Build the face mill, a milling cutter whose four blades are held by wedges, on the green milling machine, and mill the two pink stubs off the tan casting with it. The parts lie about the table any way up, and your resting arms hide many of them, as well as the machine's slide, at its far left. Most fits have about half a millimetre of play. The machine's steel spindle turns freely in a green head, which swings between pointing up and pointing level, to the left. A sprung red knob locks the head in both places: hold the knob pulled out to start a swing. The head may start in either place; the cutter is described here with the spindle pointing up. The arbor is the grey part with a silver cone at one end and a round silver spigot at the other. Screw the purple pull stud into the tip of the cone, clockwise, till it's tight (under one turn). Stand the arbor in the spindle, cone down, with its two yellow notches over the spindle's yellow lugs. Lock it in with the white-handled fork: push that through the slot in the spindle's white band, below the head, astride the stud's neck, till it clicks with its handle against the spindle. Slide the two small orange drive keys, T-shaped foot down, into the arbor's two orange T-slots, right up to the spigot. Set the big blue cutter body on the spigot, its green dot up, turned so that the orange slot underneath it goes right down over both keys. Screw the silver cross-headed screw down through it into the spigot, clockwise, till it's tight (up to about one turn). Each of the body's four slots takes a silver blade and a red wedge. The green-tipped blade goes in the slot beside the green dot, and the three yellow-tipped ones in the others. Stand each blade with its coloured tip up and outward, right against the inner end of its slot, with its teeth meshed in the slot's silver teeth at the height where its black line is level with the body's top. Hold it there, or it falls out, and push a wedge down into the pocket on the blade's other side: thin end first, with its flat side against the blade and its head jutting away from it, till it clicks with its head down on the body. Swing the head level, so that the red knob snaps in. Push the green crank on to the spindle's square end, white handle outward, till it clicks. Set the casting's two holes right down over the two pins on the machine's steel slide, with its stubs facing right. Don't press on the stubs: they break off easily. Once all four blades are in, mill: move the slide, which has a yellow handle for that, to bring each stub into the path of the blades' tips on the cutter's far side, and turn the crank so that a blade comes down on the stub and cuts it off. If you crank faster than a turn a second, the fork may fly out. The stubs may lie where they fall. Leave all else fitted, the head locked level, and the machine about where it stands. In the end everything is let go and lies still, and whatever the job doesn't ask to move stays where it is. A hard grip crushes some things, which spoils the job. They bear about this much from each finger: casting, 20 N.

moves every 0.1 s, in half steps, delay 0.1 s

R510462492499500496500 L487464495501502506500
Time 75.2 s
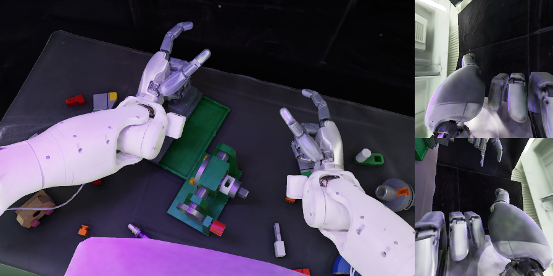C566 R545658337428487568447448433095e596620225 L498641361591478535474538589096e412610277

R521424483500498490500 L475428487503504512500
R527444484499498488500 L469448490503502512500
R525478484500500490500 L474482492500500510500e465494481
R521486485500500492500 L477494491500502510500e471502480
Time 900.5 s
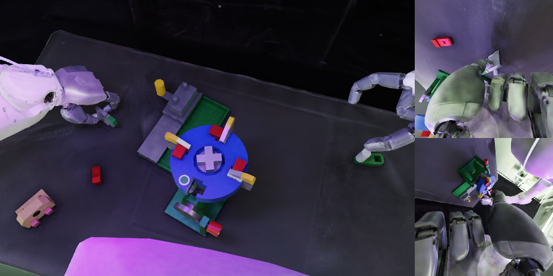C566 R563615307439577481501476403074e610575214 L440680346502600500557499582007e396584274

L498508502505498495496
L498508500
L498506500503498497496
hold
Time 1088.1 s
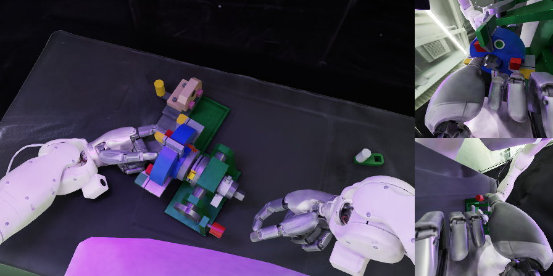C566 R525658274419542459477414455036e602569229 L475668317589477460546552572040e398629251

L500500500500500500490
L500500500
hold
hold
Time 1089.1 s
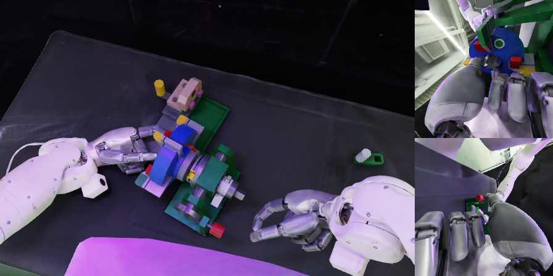C566 R525658274419542459477414455036e602569229 L475669317588478459546553571040e399630251

L500508498e516514497
L500500500500500500490
L500500500
L502494502
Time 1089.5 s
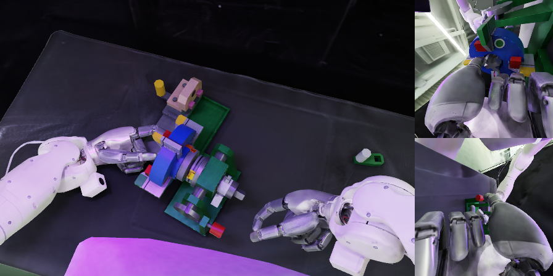C566 R525658274419542459477414455036e602569229 L475669317588478458547552571040e399630251

L502490500
L498494498
L498498498
hold
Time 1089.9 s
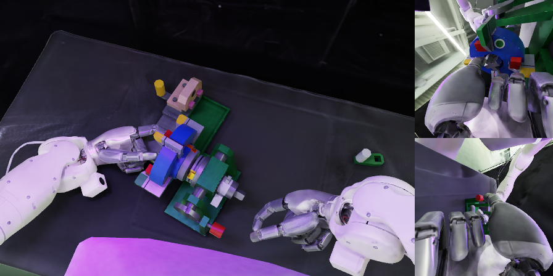C566 R525658274419542459477414455036e602569229 L475668317588478458547552571040e399630251

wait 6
L500498500493500506490
L498500500486500511490
L498502500484500512490
L500502500484500512490
L500500498485500514490
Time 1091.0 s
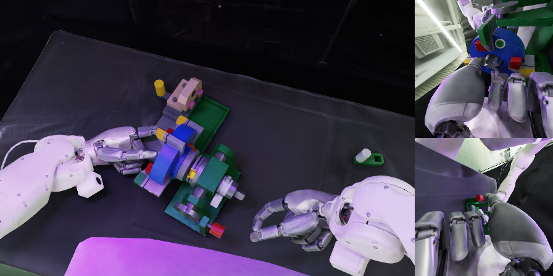C566 R525658274419542459477414455036e602569229 L475668317590479460543562565040e396628250

L498500498485500514490
L498502500484500512490
L500502500484500512490
L500502500485500514490
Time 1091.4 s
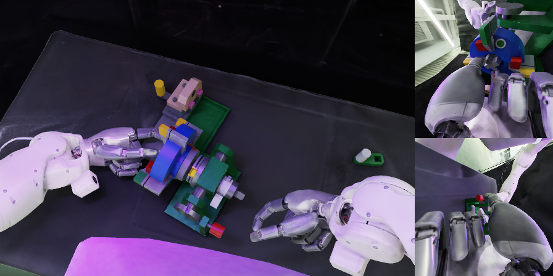C566 R525658274419542459477413455036e602569229 L475667317591483463537573557040e393625250

L498502500485500514490
L498502500484500512490
L498502500484500512490
L498500500484502512490
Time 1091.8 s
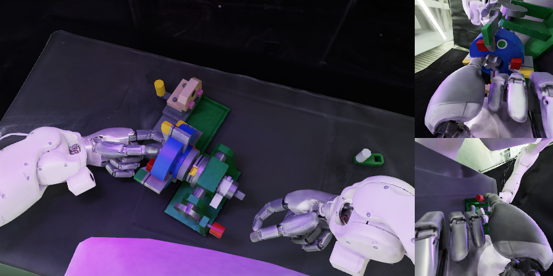C566 R525658274419542459477413455036e602569229 L475667316592486464532581549040e391622250

L498500500484502512490
L500502500492500508490
hold
hold
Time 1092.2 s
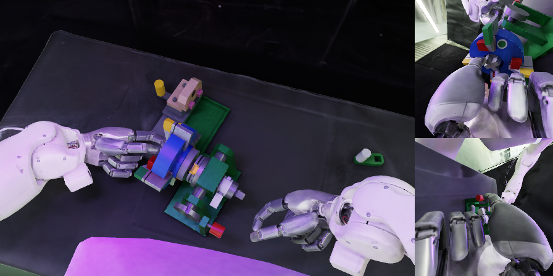C566 R525658274419542459477413455036e602569229 L475667316593489465526588541040e389620251

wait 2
L500506500498502498490
L500506500
L500506500
L500506500500502498490
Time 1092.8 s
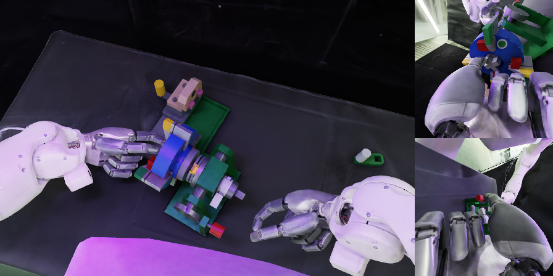C566 R525658274419542459477413455036e602569229 L474667317592487464527588539040e390621251

L500506500
L500506500498502498490
L500506500
L500506500500502498490
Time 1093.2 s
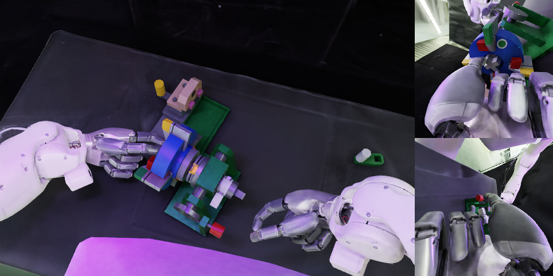C566 R525658274419542459477413455036e602569229 L474668317592485463529588538040e391622252

L500506500500502498490
L500506500498502498490
L500506500
L500506500500502498490
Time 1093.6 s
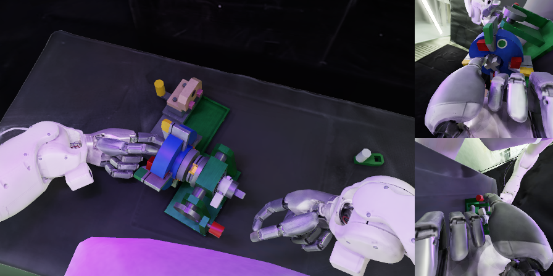C566 R525658274419542459477413455036e602569229 L474669317591483462532587537040e393623252

L500506500499502496490
hold
hold
hold
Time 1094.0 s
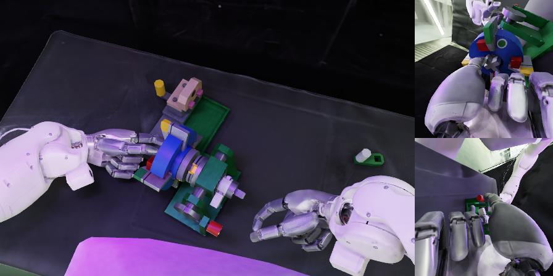C566 R525658274419542459477413455036e602568229 L474670317590481461534587536040e394623253

hold
R512500508503498497500
R521500514507494494500
R522500516507494494500
R521500514507494494500
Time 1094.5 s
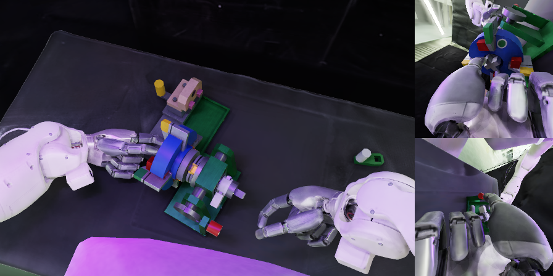C566 R528658276421546459476416452036e602568228 L474670317590481461534587536040e394623253

R523500513509494494500
R524500515509494494500
R512500510503496495500
R512500510503496495510
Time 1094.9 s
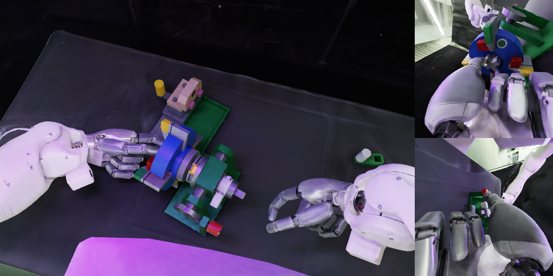C566 R532658278426552458474420446036e602567228 L474670317590481461534587536040e394623253

R521500514507496494510
R524498515509494494500
R522498516509494494500
R522500516507494494500
